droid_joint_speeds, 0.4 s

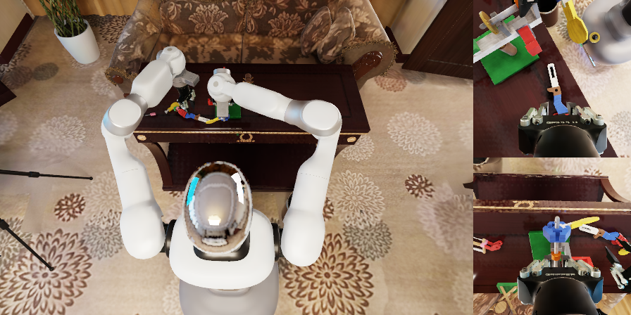R joints 50 78 -79 78 -11 23 -65, 632 39 130, 49 3 -87, -5 100 0, 20. L joints -45 -69 94 -45 -35 -10 81, 655 202 56, 0 -10 -100, -90 44 -4, 37. Camera -162 -37 1054, 49 1 -87, 3 -100 1

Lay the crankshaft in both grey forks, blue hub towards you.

[-0.02, 0.00, 0.00, 0.01, -0.02, -0.01, 0.01, 1.00, 0.00, 0.00, 0.00, 0.00, 0.00, 0.00, 0.00, 0.66]
